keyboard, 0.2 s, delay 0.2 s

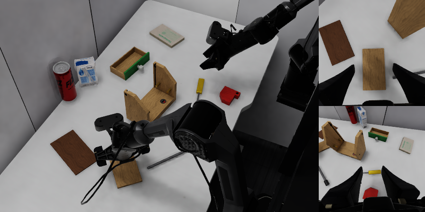R 146 871 921, -68 71 17, 25 1 97, 45. L -117 970 625, -13 92 38, 95 0 32, 99. Camera 1023, 0 77 64, 100 0 0

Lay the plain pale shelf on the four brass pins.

L> a1 f8 w4 x7
